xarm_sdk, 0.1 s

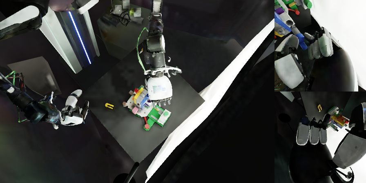R 326 -259 177, 1 99 -14, -55 12 83, 55, tips 35 114 71, 39 35 78, 22 74 5, 36 74 -9, 47 74 -25. L 548 -35 241, -23 -49 -84, 91 -41 -1, 16, tips 43 -92 74, 42 -47 76, 28 -73 16, 41 -70 3, 56 -67 -11. Camera 691 -271 1244, -19 19 -96, 70 71 0
right.set_servo_cartesian([326.4, -259.0, 176.8, 99.4, 33.0, -175.6])
right.set_gripper_position(495)
right.move_thumb(34.6, 114.2, 71.2)
right.move_index(38.9, 34.9, 77.7)
right.move_middle(21.7, 74.2, 4.8)
right.move_ring(36.2, 73.7, -9.3)
right.move_little(47.1, 74.0, -25.0)
left.set_servo_cartesian([548.2, -34.8, 241.0, -179.1, 33.1, 66.6])
left.set_gripper_position(144)
left.move_thumb(43.0, -92.5, 73.5)
left.move_index(42.3, -47.3, 75.8)
left.move_middle(27.9, -72.7, 16.4)
left.move_ring(41.3, -70.2, 2.7)
left.move_little(55.7, -67.4, -11.5)

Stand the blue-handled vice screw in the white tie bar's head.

right.set_servo_cartesian([326.3, -259.0, 176.8, 99.4, 33.0, -175.6])
right.set_gripper_position(542)
right.move_thumb(34.7, 113.6, 71.2)
right.move_index(39.0, 35.7, 77.6)
left.set_servo_cartesian([545.6, -43.0, 222.8, -180.1, 30.1, 63.4])
left.set_gripper_position(0)
left.move_thumb(43.0, -92.8, 73.6)
left.move_index(42.3, -47.2, 75.8)
